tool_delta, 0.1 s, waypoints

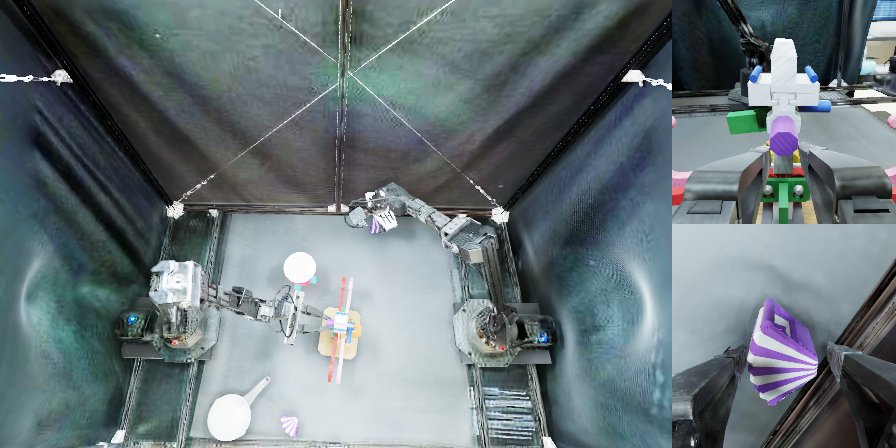R 168 1218 596, -5 100 -3, -44 0 90, 60. L -9 1107 219, 99 2 -16, -16 0 -99, 19. Camera 1240, 1 90 44, 100 -1 0

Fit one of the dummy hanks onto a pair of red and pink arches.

R513497500500501497501 L500499500499500501490
